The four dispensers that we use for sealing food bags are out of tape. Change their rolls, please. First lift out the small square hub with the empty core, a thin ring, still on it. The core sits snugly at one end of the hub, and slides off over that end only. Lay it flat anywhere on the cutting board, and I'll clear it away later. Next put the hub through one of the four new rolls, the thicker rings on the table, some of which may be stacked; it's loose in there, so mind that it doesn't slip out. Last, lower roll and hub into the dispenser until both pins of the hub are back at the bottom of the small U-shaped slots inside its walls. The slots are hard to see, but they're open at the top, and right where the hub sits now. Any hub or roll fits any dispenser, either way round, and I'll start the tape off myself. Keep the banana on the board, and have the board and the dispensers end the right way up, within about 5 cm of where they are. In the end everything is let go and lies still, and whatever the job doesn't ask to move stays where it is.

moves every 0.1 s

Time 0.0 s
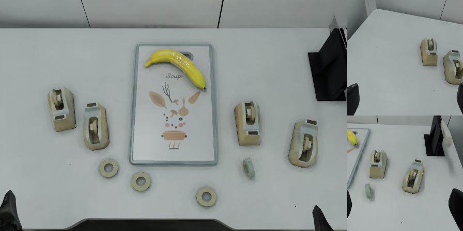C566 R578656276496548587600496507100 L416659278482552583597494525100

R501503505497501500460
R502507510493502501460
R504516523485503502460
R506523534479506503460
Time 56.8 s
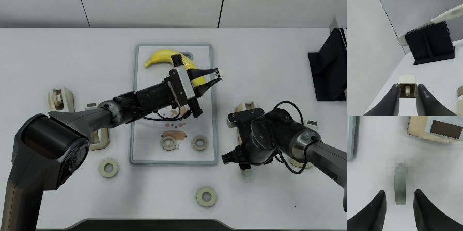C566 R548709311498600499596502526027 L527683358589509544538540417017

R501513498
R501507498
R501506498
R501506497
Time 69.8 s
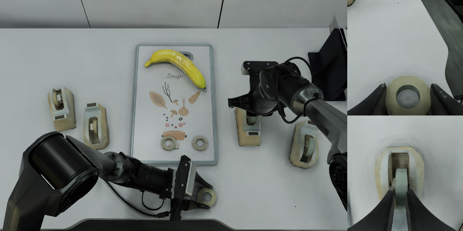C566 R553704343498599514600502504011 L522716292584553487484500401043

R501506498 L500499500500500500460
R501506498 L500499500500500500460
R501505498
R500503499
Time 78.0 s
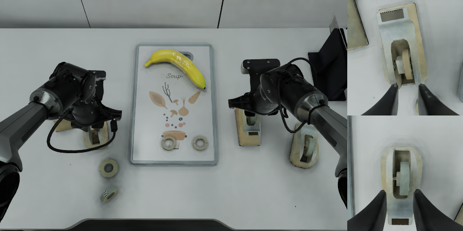C566 R553698342499598520600499508026 L452699332493600499600507502019

L497494517502481493500
L500496511502489496500
L502497508501495497500
L502497506501497498500
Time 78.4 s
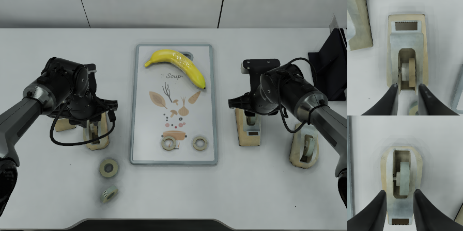C566 R553698342499598520600499508026 L451698334497600499599504514019

L503497505
L503497505
L502497505
L502498503
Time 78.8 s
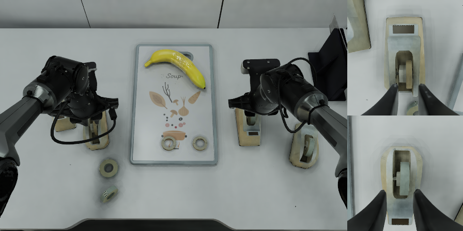C566 R553698342499598520600499508026 L451698335498600500599502515019

hold
hold
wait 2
L500507500
L500515500
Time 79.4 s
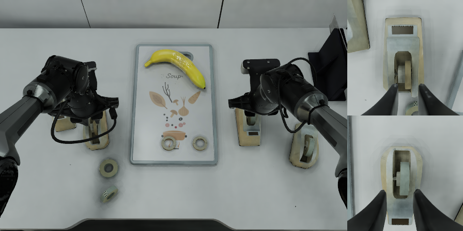C566 R553698342499598520600499508026 L452698335498600500599502515019

L500520500
L500522500
L500516500
L500509500
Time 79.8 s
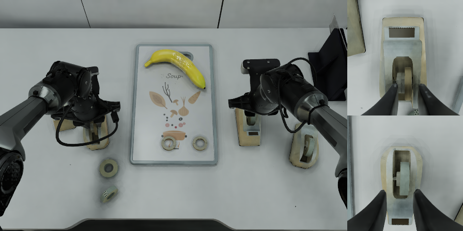C566 R553698342499598520600499508026 L452703335498600499599502515019

L500504499
L500503499
L500503498
L500502499
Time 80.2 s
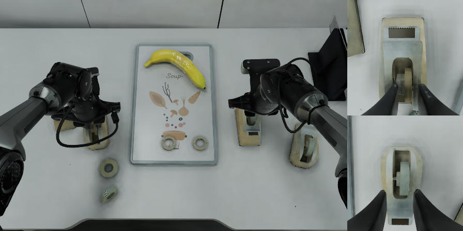C566 R553698342499598520600499508026 L452704335498600499599502516019

L500501499500500500481
L500500500500500500481
L500500500500500500495
L500500500500500500495
L500500500500500500495
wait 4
R498499502503497501510 L500492500
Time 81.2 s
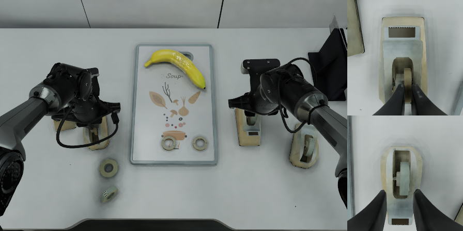C566 R553698342499598520600499508028 L452704335498600499599502516006

R496497503505495502510 L500485500
R490493508512488503505 L500473499
R485489512518482504500 L500462500
R477484516525475505500 L505459504502494496495
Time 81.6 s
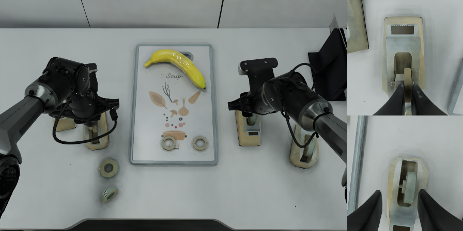C566 R550696345493594533598500522035 L452698335498600499599502516006

R472481518530472505500 L510462507502487492495
R467478518534471503500 L520468512501476485495
R465476518537472502500 L528472517500468480495
R462473516539475498500 L533474521497462477495
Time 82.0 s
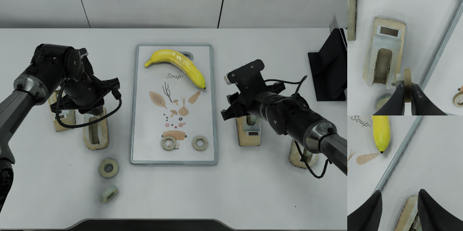C566 R539690350474576559585489551035 L458689339514599503590486542006

R460471515541478495500 L535476524495461476495
R458468512542483491500 L536477525492461475495
R457467509543487489500 L536478526489461475495
R457469506542491486500 L536476527487462474495
